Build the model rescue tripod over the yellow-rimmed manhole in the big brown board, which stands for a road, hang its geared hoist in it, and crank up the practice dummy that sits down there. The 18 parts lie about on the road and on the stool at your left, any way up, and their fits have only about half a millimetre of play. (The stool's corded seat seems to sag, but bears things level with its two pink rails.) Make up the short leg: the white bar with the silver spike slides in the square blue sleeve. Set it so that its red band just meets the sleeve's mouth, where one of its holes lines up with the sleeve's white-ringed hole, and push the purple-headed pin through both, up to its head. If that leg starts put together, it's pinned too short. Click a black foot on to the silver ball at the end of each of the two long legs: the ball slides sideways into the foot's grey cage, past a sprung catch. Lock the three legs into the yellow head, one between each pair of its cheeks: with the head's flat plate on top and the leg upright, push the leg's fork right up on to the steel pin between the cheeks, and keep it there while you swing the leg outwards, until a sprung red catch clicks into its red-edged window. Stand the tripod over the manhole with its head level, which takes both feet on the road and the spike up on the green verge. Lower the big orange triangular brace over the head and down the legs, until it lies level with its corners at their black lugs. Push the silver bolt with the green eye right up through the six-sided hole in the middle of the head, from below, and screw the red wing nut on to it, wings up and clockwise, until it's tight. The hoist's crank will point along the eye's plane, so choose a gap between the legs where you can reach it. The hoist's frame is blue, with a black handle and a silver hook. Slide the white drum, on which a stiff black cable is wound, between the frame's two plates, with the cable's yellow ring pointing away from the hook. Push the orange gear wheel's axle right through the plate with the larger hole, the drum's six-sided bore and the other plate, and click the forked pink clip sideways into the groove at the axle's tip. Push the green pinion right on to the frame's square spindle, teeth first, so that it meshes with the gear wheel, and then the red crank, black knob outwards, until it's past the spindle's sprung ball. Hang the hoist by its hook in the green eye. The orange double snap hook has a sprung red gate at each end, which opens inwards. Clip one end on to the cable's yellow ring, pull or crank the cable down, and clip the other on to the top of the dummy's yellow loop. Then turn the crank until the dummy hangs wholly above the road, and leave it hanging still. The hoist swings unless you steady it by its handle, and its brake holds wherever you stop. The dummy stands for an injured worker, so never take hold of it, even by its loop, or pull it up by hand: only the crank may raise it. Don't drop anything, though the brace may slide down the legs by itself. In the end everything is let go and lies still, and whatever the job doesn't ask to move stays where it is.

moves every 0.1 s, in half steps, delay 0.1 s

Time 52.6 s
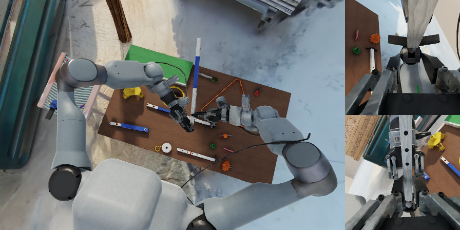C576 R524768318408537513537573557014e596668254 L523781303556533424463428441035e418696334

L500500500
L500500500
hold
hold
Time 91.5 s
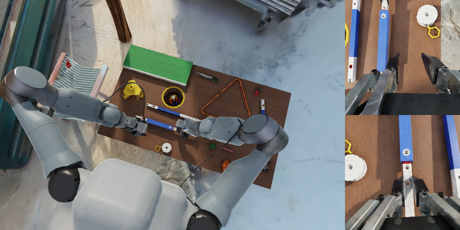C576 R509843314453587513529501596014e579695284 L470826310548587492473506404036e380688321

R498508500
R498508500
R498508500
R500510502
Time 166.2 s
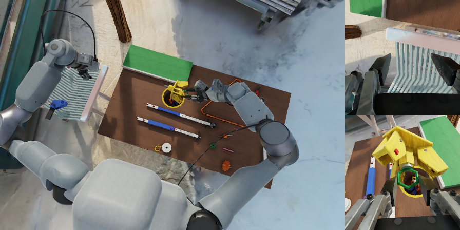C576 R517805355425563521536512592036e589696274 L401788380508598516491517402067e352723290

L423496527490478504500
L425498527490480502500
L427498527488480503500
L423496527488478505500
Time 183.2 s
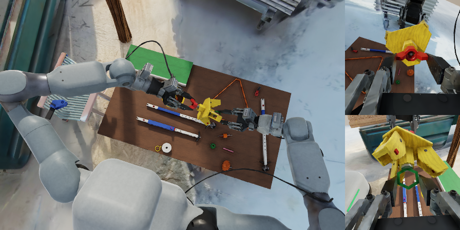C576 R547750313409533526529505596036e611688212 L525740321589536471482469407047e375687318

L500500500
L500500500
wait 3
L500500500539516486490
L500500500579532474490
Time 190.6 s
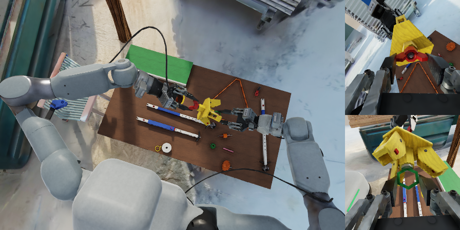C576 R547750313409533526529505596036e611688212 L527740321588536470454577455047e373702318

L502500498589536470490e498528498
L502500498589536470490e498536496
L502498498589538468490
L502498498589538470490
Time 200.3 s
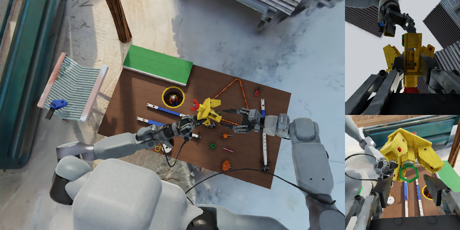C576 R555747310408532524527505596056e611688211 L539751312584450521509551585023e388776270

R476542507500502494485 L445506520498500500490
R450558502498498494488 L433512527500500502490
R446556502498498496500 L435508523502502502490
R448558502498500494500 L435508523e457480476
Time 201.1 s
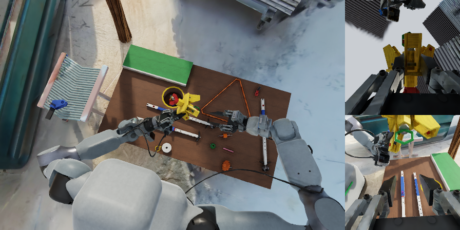C576 R540768314412541526530503595041e611688219 L514754320585451519510552585023e373768263

R448556500498498496500 L435512523
R450558502498498494500 L435514525500500504490e465472490
R450558500498498494500 L435516525e469474487
R448556500498500494500 L461508518
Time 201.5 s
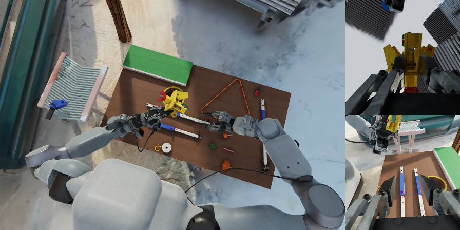C576 R530779316414544525529502596041e610689228 L501755323586452518511551585023e366763263

R448560500496500494500 L486506511
R450558500496498496500
R452558500498498494500e492524544
R452558504498500494500e492526542
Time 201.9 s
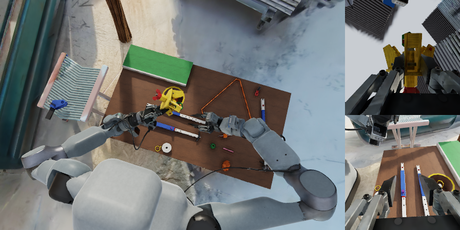C576 R521790317416548524529502596041e608691238 L499756324587453518510551585023e364762262

R450554504498500496500
R448556502498498494500
R452558504498500494500
R454556506500500494500
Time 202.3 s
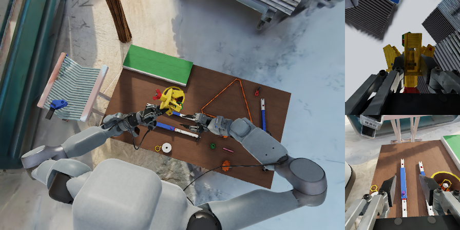C576 R510801319418551524529502596041e605696248 L499756324586453518510552585023e364762262

R456560504498500492500
R454558506498500492500
R454556506500500494500
R456558506500500494500
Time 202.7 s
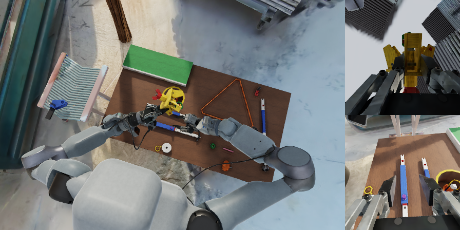C576 R501812320420555524529501596041e600702258 L499756325586453518510552585023e364762262

R456560506498500494500
R456558508498500494500e457520562
R456558510498500492500e451518564
R458560506500498492500
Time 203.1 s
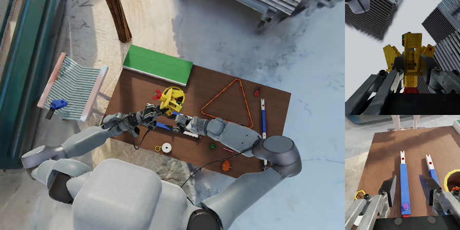C576 R491823322422559523529501596041e593708268 L499756325586453518510552585023e364762262

R464556506500500492500
R478538501
R480528505e464500538
R482528507500500496500e458498542
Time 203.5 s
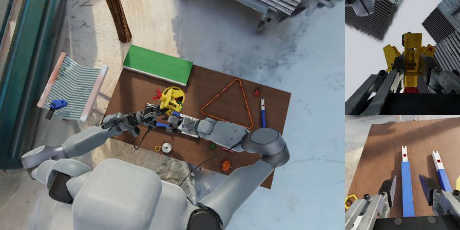C576 R484832323424561523529500596041e585712276 L499756325586453518510552585023e364762262

R484530503500498494500
R492524504
R492522502 Le504506492
R492518502e469494527 Le504506492
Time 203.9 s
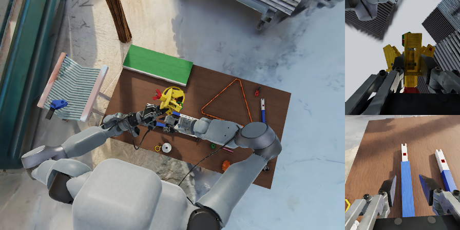C576 R482836323425562522528500596041e580712281 L499756325586453518510552585023e364762262

R494512504500502498500e467486529
R498512502
R500510502500500496500
R496510500
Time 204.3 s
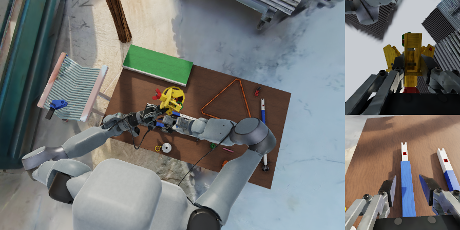C576 R480838324426563523529500596041e576712285 L499756325586453518510552585023e365762261

R498510500
R500510500e483496513
R502506502e485494513
R504504502
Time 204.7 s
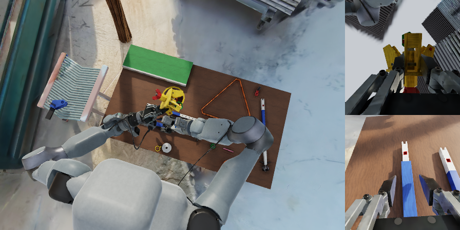C576 R479839324426563522529500596041e574712286 L499756325586453518510552585023e365762261

R506502504
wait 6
R496504500
R492508500
R492510500
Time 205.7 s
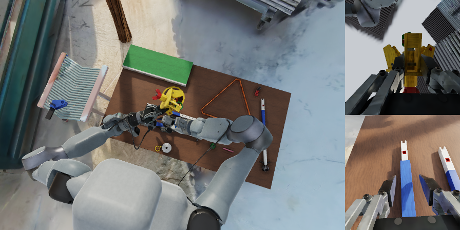C576 R479840324426564523529499596041e573712287 L499756325586453518510552585023e365762261

R492510502
R490510504500500502500
R490508502
R490508502
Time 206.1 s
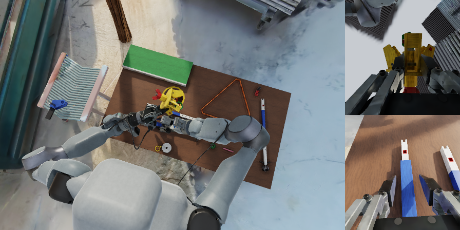C576 R478842324426563523529500596041e571714288 L499756325586453518510552585023e365762261

R488508503e484504509
R488506503e482504509
R492508502
R492510504
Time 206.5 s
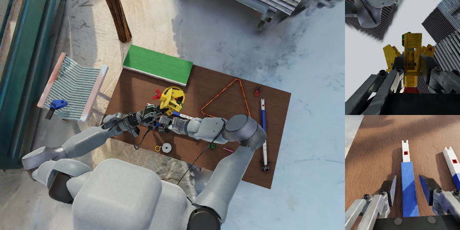C576 R476843325426563522529500596041e569716289 L499756325586453518510552585023e365762261

R492510502
R490508502
R490508504
R488508503
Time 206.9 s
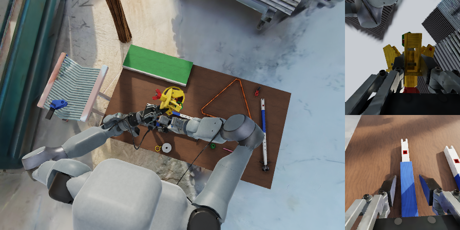C576 R474845325426563522529500596041e568717289 L499756325586453518510552585023e365762261

R490508502
R488508505
R490508504
R494506502500500500460
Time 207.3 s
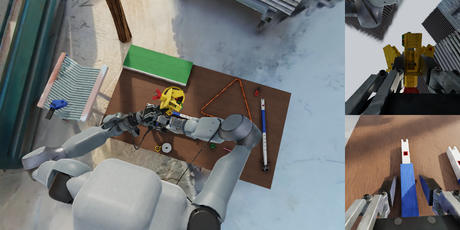C576 R472846326426563522529500596041e567718290 L499756325586453518510552585023e365762261

R498502502500500500460
R498500500500500500470
R498500500500500500480
R498500500500500500480
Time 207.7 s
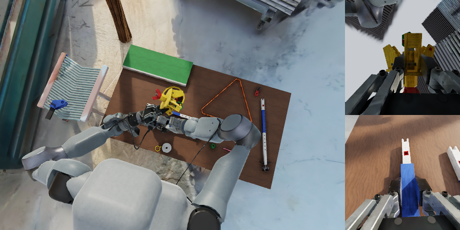C576 R472847326426563523529500596021e568717289 L499756325586453518510552585023e365762261

R498500500500500500480
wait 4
R508460502502500502490
R516420505502500504490
R547410516506498510490
R569426521509496516490
R589440524507498516490
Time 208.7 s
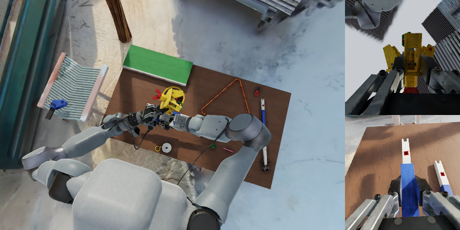C576 R481830328420555523527498596021e577709284 L499756325586453518510552585023e365762261

R591442528509498516490
R589436530511498516490e567494441
R589436524509498516490e567502435
R583428524507500518490
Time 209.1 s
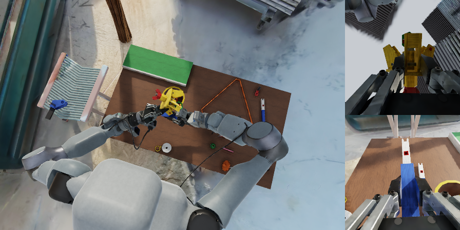C576 R496819332414546524525496597021e587707276 L499756325586453518510552585023e365762261

R579426522507500518490
R581424518509500516490e549500438
R581424516509500514490e549504432
R577420511505502514490
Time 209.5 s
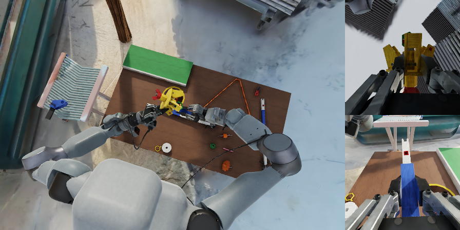C576 R512804334409534524524495597021e596705264 L499756325586453518510552585023e365762261

R570416505501504512490
R568410499498504508490
R562408493498504508490e537476424
R549404482496506506490e538474414
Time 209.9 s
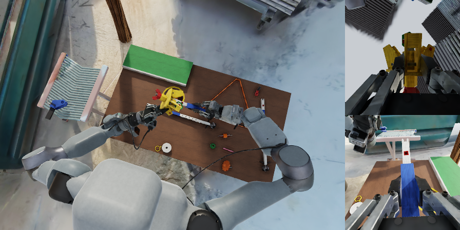C576 R525787334408528526527498596021e604701251 L499756325586453518510552585023e365762261

R541404474494508504490
R522400459490506502490
R510400452488508501490
R500438464494504500490
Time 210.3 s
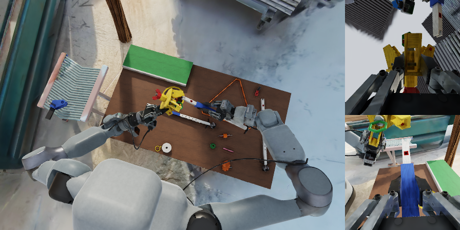C576 R532769327410530530533506594021e609695236 L499756325586453518510552585023e365762261

R493476484e505500472
R496500494e502508492
hold
hold
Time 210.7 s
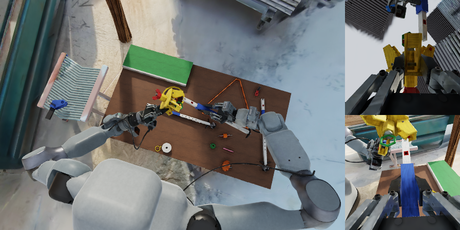C576 R531766326409530530533506594021e610693229 L499756325586453518510552585023e365762261

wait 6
R494500500
R488500501498498500490
R486498503
R486494505
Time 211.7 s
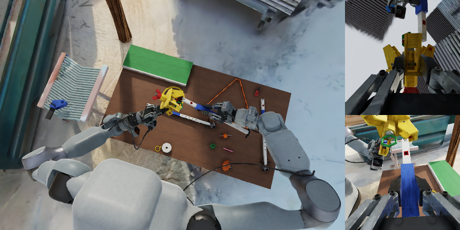C576 R530766325409530529532507594021e610693229 L499756325586453518510552585023e365762261

R492496504
R496496504
R498498504
R498498504
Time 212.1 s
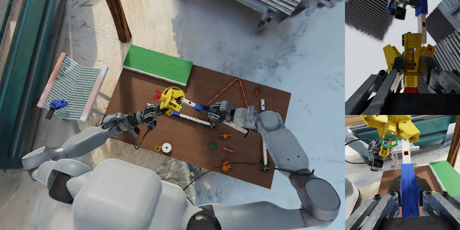C576 R529765326409530529532506594021e610693230 L499756325586453518510552585023e365762261

R500498504
R500498502
hold
hold
R500498502
R500498502
hold
hold
hold
R500498502
R500498504502500498490
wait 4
R496498500
R494498500
R494498500
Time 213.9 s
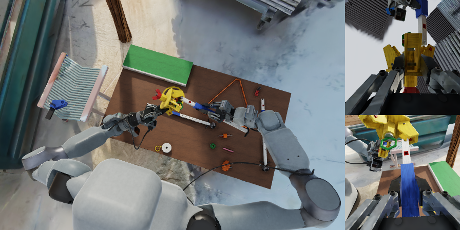C576 R529765326409530529532506594021e610692230 L499756325586453518510552585023e365762261

R494498502
R494498502
R494496502
R494496502
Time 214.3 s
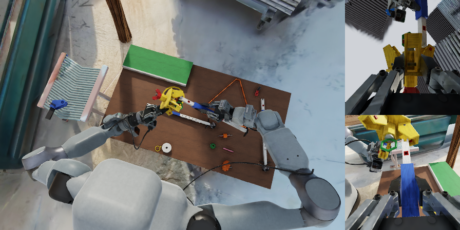C576 R528765327409530529532506594021e610692230 L499756325586453518510552585023e365762261

R492496502
R492498502
R494498502
hold
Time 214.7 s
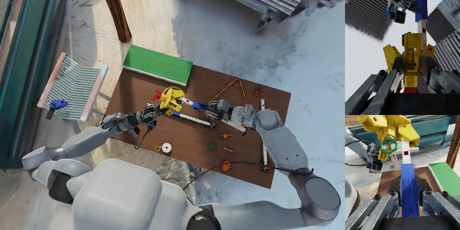C576 R527764327409530529532505594021e610692231 L499756325586453518510552585023e365762261

hold
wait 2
R494498502
R490496504
R490496502
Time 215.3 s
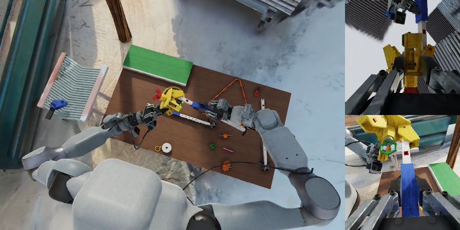C576 R525764328409530529532506594021e610692231 L499756325586453518510552585023e365762261

R490496502
R490496502
R490496502
R490496502
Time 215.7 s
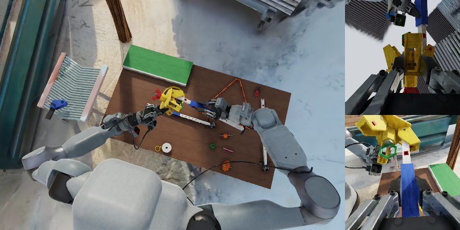C576 R524763328409530529532506594021e610691232 L499756325586453518510552585023e365762261

R490496504
R492498502
R490498502
R488496503
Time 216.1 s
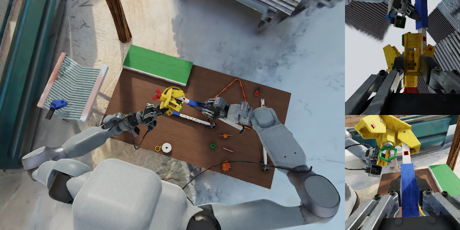C576 R522762329410531530533506594021e610691233 L499756325586453519510552585023e365762261

R500500500
R500500500 L502500496
L502502496
hold
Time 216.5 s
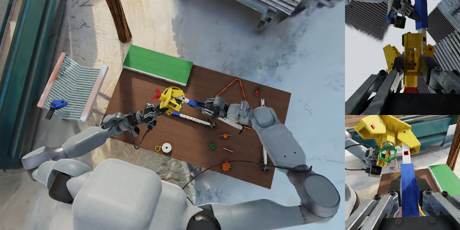C576 R522762329409531529532506594021e609691233 L499756325586453519510552585023e365762261

hold
R500500500
R502500498
hold
R500498500
R496498502
R492496502
R488494505
R500500500
R500500500
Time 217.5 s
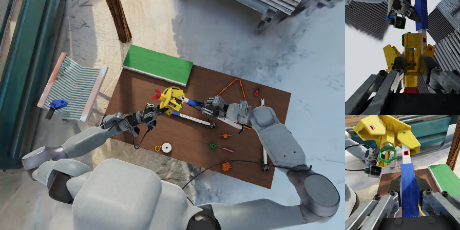C576 R522762330410531529533506594021e609691233 L499756325586453519510552585023e365762261

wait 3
R500498500
R502498498
hold
R500498498
R498498500
R496496500
R492494502
R486492503
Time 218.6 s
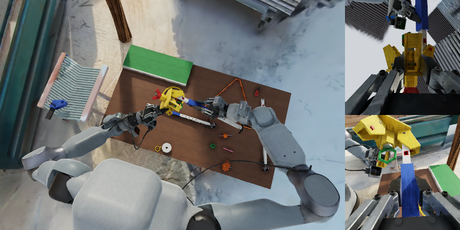C576 R522762330410531529533506594021e609691234 L499756325586453519510552585023e365762261

R486492503
R482490503
R484492503
R486492503
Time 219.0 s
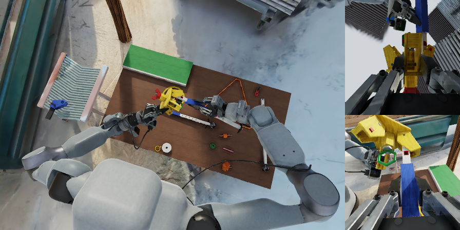C576 R520761331410531530533506594021e609691234 L499756325586453519510552585023e365762261

R484492503
R484492503
R500500500
R500500500
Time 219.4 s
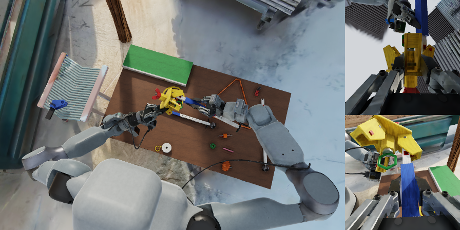C576 R518760331409530529532506595021e609691235 L499756325586453518510552585023e365762261

hold
hold
hold
R504498508504490498490
R507496514508480498490
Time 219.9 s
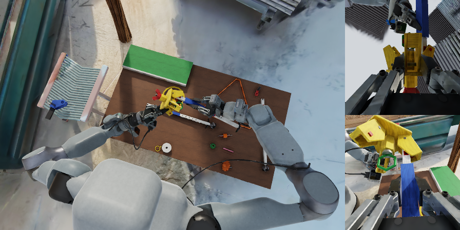C576 R518760331409530527530505595021e608691238 L499756324586453518510552585023e365762261

R507498520512474497490
R507500522512476497490
R507500516506484498490
R505500512506486500490
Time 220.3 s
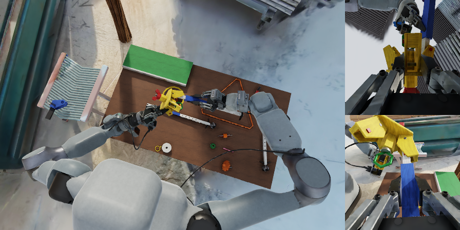C576 R519760334406531514514498599021e605692247 L499756324586453518510552585023e365762261

R505498512508484500490
R505498514508484498490
R504500510504490498490
R502500510504490500490
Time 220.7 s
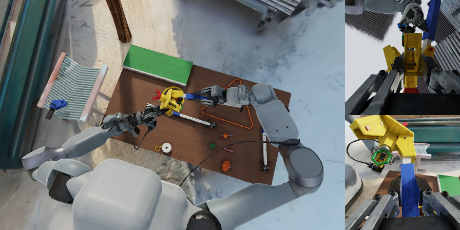C576 R519760336405531506504494600021e602693254 L499756324586453518510552585023e365762261

R502498510506486500490
R504498510506488498490
R504498506502494498490
R504500500e502510496
